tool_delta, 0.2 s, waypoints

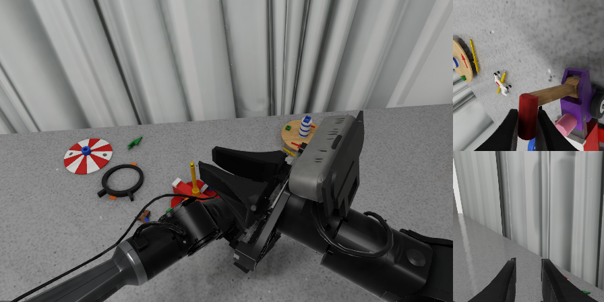R -9 255 205, -85 -2 52, 52 5 85, 19. L 31 553 341, 36 70 61, -61 67 -42, 12. Camera 654, 0 75 66, 100 0 0

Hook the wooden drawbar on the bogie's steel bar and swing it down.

R500500500500500500501 L500502503495486510488
